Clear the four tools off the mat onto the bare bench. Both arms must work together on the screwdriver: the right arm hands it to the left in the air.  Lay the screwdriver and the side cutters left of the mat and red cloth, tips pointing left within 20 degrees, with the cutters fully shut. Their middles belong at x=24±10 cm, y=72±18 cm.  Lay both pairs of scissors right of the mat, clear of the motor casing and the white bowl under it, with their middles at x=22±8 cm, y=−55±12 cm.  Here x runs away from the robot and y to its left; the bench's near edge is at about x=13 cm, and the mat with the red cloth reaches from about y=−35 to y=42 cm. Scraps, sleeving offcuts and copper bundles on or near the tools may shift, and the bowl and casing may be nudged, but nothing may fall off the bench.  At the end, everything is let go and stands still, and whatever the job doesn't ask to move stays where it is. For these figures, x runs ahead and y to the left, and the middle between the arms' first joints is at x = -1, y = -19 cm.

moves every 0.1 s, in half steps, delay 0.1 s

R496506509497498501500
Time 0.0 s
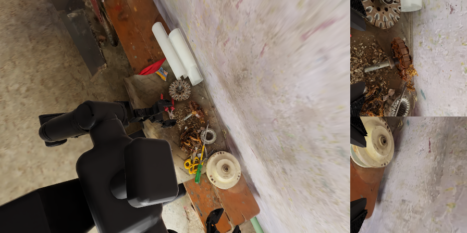C579 R562720187561558555568499427082e442681134 L500756310578559521527499404082e375683271

R491512521496494500500
R477524550493488500492e518468457
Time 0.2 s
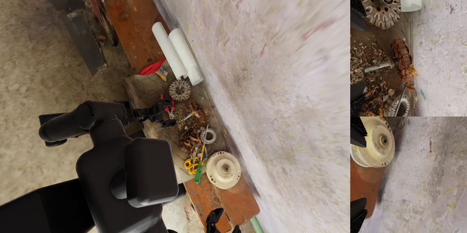C579 R562722188560559555569497427082e443680133 L500756310578559521527499404082e375683271

R468536572487482501492e537464443
R451550597483474504484
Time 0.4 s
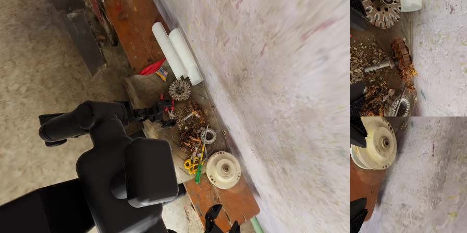C579 R560725195557561554572493431078e447678128 L500756310578559521527499404082e375683271

R445558610482472502487
R441558621481470504483
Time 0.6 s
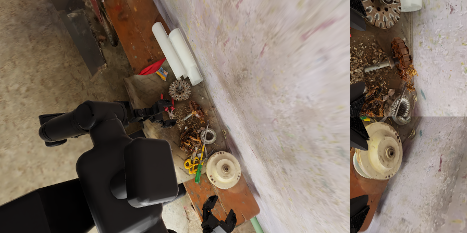C579 R555731204553566554578488439069e455679123 L500756310578559521527499404082e375683271

R442558622481470504488
R447554623482470502484
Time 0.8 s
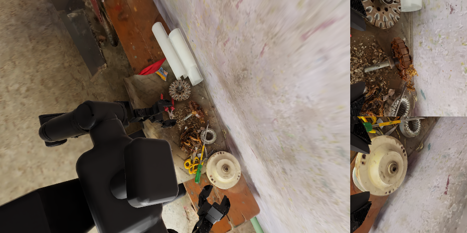C579 R550738215546571553584484448060e468684122 L500756310578559521527499404082e375683271

R445556622482470502488
R446556620480470501483e639590583
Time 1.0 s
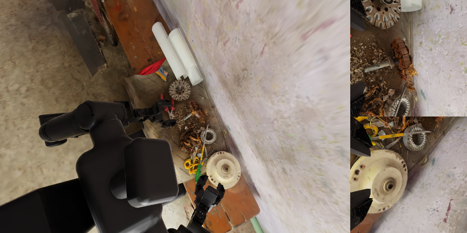C579 R544744227541575552589482457052e483693127 L500756310578559521527499404082e375683271

R448554621480468501488e625584609
R459546604484472499486
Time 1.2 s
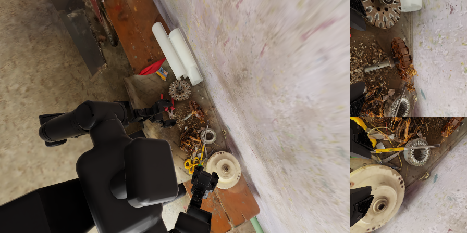C579 R539750238535580549593480468043e494702136 L500756310578559521527499404082e375683271

R463540590487478499491
R475530557488484500492
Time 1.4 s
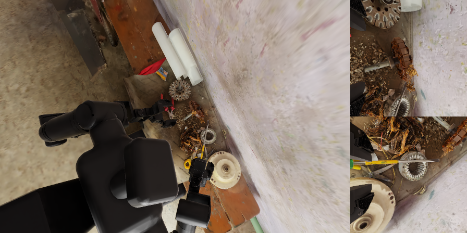C579 R535754247531582549595478476036e502706145 L500756310578559521527499404082e375683271

R486518536492490502495e571500541
R506508513494498498500
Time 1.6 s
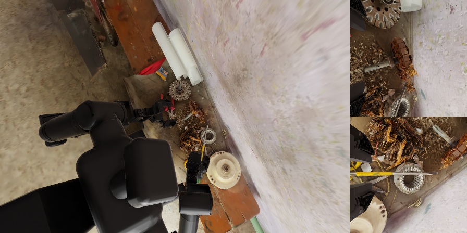C579 R532756251527583548596479481033e508707150 L500756310578559521527499404082e375683271

R515502503
hold
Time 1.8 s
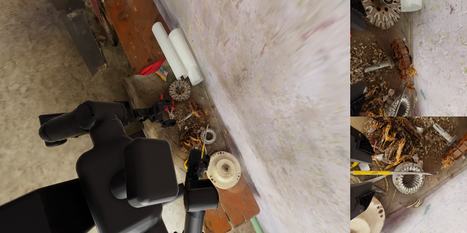C579 R534756252529584547596478481032e511707152 L500756310578559521527499404082e375683271

hold
hold
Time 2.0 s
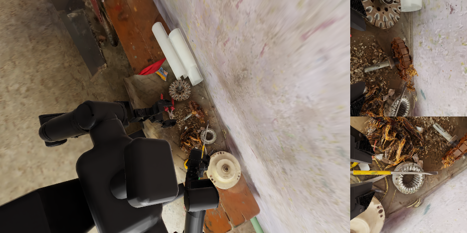C579 R534756252529584547596478481032e511707152 L500756310578559521527499404082e375683271

R501510506
R505518510
R515538524
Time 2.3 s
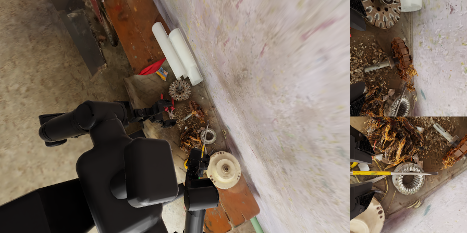C579 R534758253529584547596478481032e512707152 L500756310578559521527499404082e375683271

R520556535
R522564536e537492519
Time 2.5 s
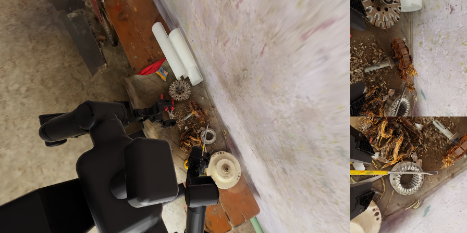C579 R536763257529583547596477481032e515706154 L500756310578559521527499404082e375683271

R520564535e534494525
R518546524
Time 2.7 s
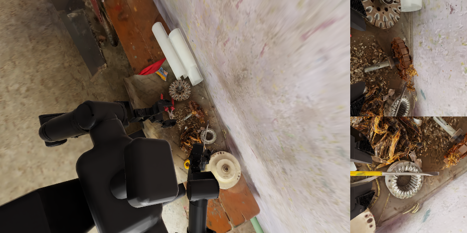C579 R539770260529583547596477481032e518706156 L500756310578559521527499404082e375683271

R508528517
R503512509500502500468
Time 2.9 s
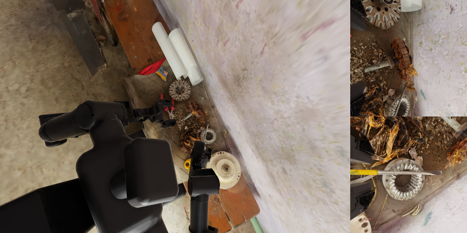C579 R539773262529584546596477481032e519706157 L500756310578559521527499404082e375683271

R501506506500502500468
R499502502500500500477e510494499
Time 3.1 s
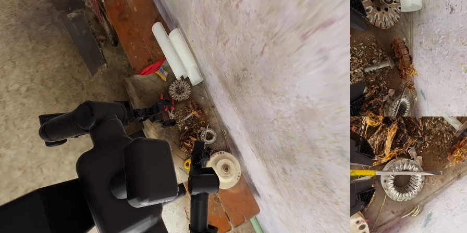C579 R540773262529584546595477481009e520706158 L500756310578559521527499404082e375683271

R500502500500500500491e511494498
R500502500500500500491
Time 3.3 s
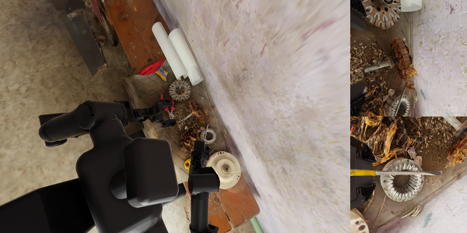C579 R540773262529584546595477481009e520706158 L500756310578559521527499404082e375683271

R500502500500500500491
hold
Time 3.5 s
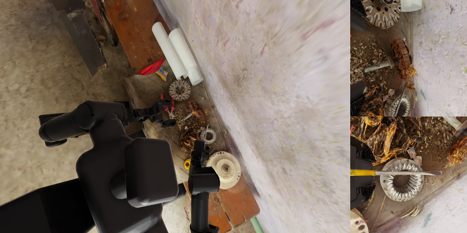C579 R540773263529584546595477481009e520705158 L500756310578559521527499404082e375683271

hold
R499486497503500502491 L498498496495500497500
R498472496 L497496491488500492500
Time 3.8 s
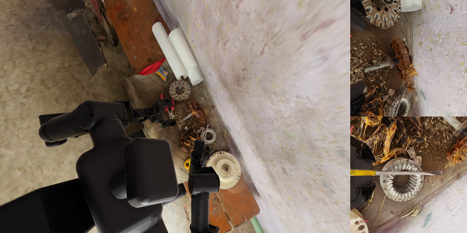C579 R540773262529584546596478481009e520705157 L500755309579558520527497404082e375682271

R497430498511500505491 L491492485475502484493e482476529
R497398498517500506491 L486490477465502477493e476470537
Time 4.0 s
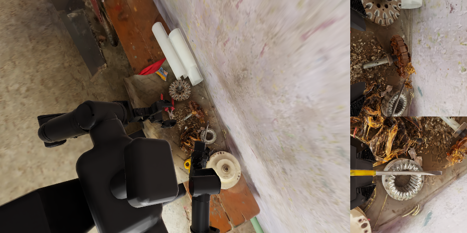C579 R538768261526583549596481480009e520704155 L500753307583554515526487404082e374681273

R490388512524504511491 L478490471457504474486
R475392531528508516491 L477486466450504470489
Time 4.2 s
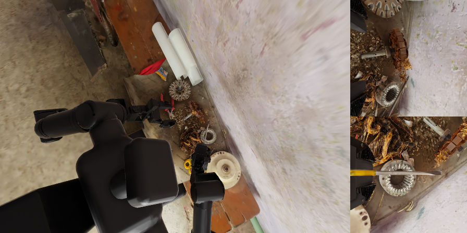C579 R538760261524581553597485479009e520704153 L499752304587549508523474406077e372679275

R449414564534516525491 L476484470447502468485
R432436590538522529491e438534526 L479484470447502468490e496500524
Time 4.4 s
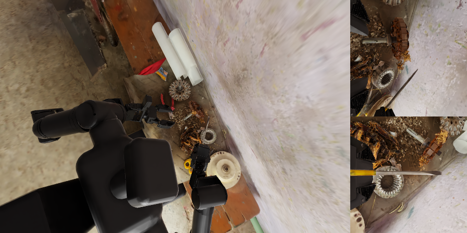C579 R533748267521576562596497472009e514707154 L496749299593536495515449415067e371677275

R414450604541524536491e423536531 L479484470448502466486e502506530
R411458604540526538491 L481484464448504466490
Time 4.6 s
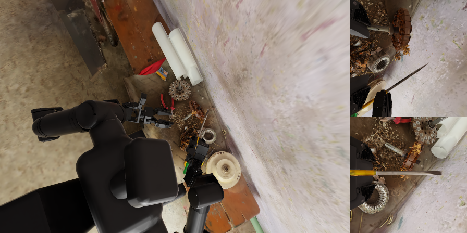C579 R525742278518568571593513465009e506710157 L494747296597522488506432427060e372678277

R413464594537522536491 L482486465447504468486
R420470584533518531491 L484482466445504467490
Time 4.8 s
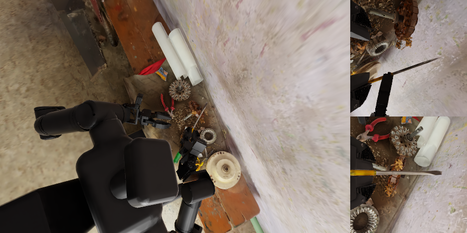C579 R516738289516560579587530460009e497713160 L492745292598507484496419441053e373680278

R444480557522512521491 L486486470452502471488
R459486538514508516491 L490488472457502474492
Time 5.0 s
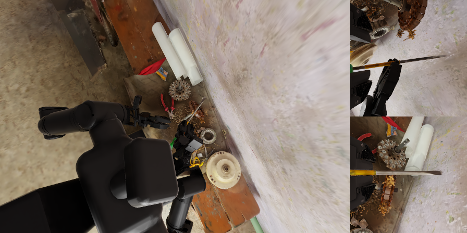C579 R510736295515554583582540459009e491714162 L491743289598493483486411457046e375683278

R486492517506504506491 L493492481471502482493e514520516
R493494507 L498496489483502489500e509512520
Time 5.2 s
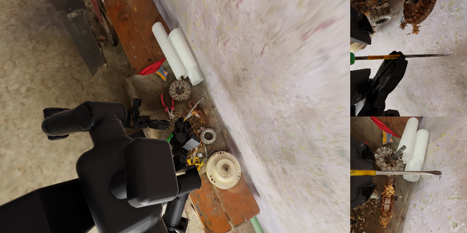C579 R508736297515552584580543458009e489715163 L490742287597483483479408468041e376686279

Re517498496 L499498494493502496500
R500496500e517498496 L499500497
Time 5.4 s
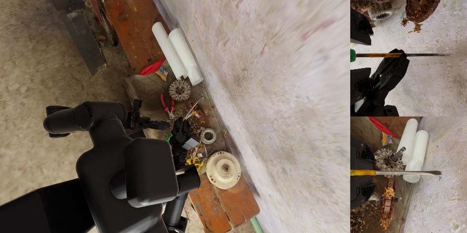C579 R508736297515553584580544458009e489715163 L490741286597481483477407470039e377686280

R502496501
R499496502
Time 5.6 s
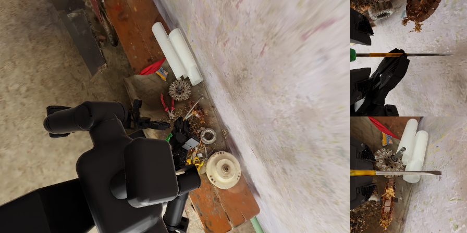C579 R508736297515552584580543458009e490715163 L490741286597481483477407470039e377686280

R499496502
hold
hold
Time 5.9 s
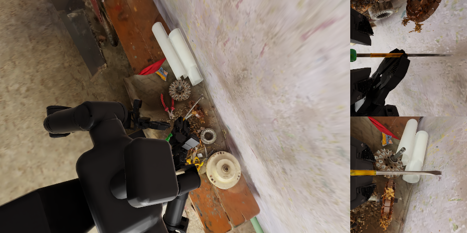C579 R508736297515552584580544459009e490715163 L490741286597481483477407470039e377686280

hold
hold
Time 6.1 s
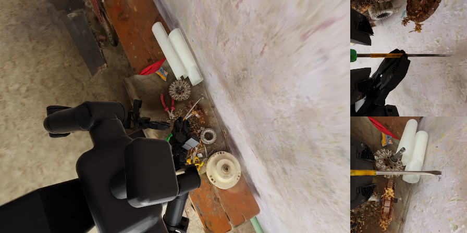C579 R508735297515552584580544458009e490715163 L490741286597481483477407470039e377686280

hold
L509500497
L520500494497500501500
L541496491
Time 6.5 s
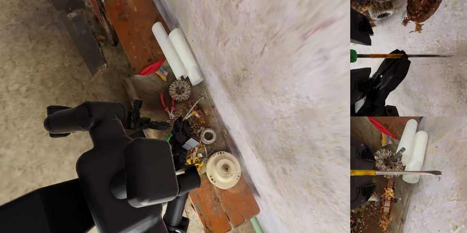C579 R508735297515552584580544459009e491715163 L490742286597481483477407471039e377687280

L556490486497498501500
L547488490
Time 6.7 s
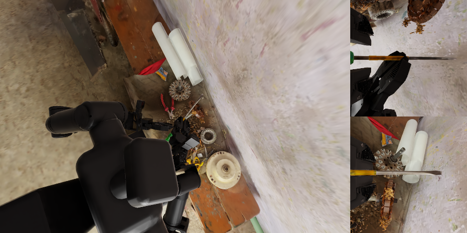C579 R508735297515552584580544458009e491715163 L496741284597482484478407472039e379689279

L530490493e507508514
L516496498500500500461e501504520
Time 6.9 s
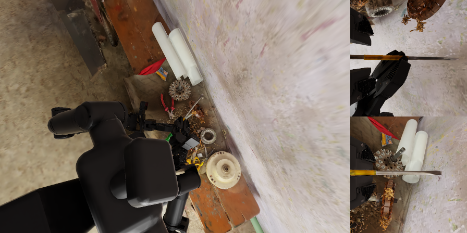C579 R508735297515552584580544458009e491715163 L500741284597482485478406472039e380690280

L508494498500502500461
L506496499500500500471
